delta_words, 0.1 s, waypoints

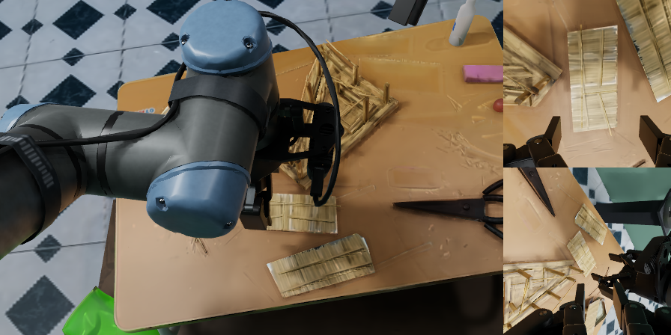R 97 486 451, -43 72 -54, -44 -69 -57, 28. L -84 663 326, -1 100 0, -15 0 -99, 71. Camera 727, -14 87 48, 99 16 0

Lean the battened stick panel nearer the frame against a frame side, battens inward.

R left 4 down 4 away 6 tipnear 2 cw 3 close 2 L right 4 down 11 away 2 close 1
